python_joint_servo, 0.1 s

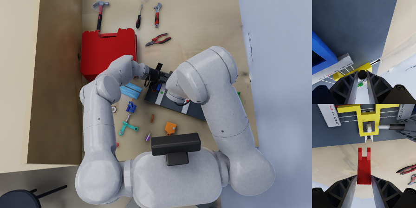R joints 41 -112 -79 -114 52 27 5, 440 -141 144, 57 -27 -78, 50 86 7, 19. L joints 10 -85 60 -43 119 49 28, 458 -68 50, -12 -78 -61, 77 -46 44, 11. Camera 22 50 1057, 30 -3 -95, -10 -99 0
right.servo_j([0.708, -1.950, -1.370, -1.988, 0.913, 0.469, 0.085])
right.gripper.move(0.019)
left.servo_j([0.177, -1.486, 1.041, -0.759, 2.077, 0.860, 0.483])
left.gripper.move(0.011)

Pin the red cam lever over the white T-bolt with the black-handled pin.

right.servo_j([0.657, -1.972, -1.366, -1.954, 0.897, 0.492, 0.103])
right.gripper.move(0.000)
left.gripper.move(0.000)
